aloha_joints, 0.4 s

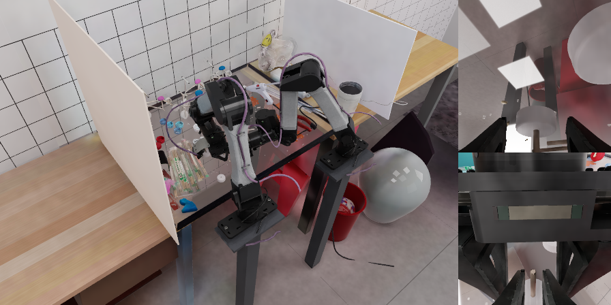R joints 44 126 31 77 -19 -5, 276 109 40, 43 86 -29, 89 -45 -1, 12. L joints -11 111 62 -47 19 -75, 280 119 18, -15 -30 -94, 91 -42 -1, 44. Camera -520 706 1072, 55 -42 -73, -61 -79 0
[-0.193, 1.931, 1.078, -0.814, 0.332, -1.316, 0.49, 0.759, 2.198, 0.536, 1.349, -0.331, -0.093, 0.14]

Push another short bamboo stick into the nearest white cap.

[-0.193, 1.925, 1.081, -0.823, 0.332, -1.315, 0.49, 0.759, 2.177, 0.513, 1.347, -0.329, -0.101, 0.13]
